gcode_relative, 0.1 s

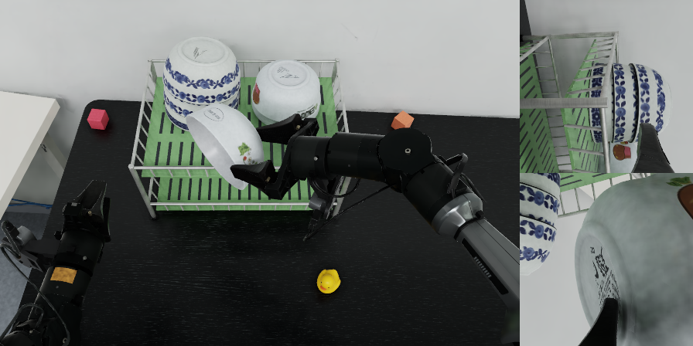R 341 -9 336, 33 85 -41, -91 40 12, 75. L 304 233 263, 99 -6 -11, 10 -9 99, 39. Camera -12 -17 859, 52 0 -85, 1 -100 1

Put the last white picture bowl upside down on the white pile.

T1 G91 G1 X7.0 Y-6.2 Z3.1 A-2.7 B-3.2 C0.0 S49.9
T2 G91 G1 X0.0 Y0.0 Z0.0 A0.0 B0.0 C0.0 S39.8
